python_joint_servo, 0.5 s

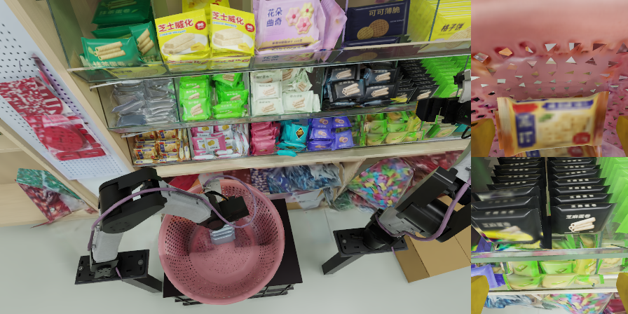R joints -52 70 75 -52 -41 -34, 272 -571 302, 84 -1 -55, -1 -100 -1, 94. L joints -76 119 60 -22 -38 -78, 187 82 -37, 62 4 -78, 9 -100 1, 90. Camera -193 26 846, 54 -3 -84, -9 -100 -2
right.servo_j([-0.905, 1.215, 1.313, -0.909, -0.714, -0.591])
right.gripper.move(0.094)
left.servo_j([-1.318, 2.081, 1.043, -0.388, -0.661, -1.356])
left.gripper.move(0.090)

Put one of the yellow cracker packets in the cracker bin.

left.servo_j([-1.313, 2.118, 1.043, -0.357, -0.650, -1.335])
left.gripper.move(0.075)
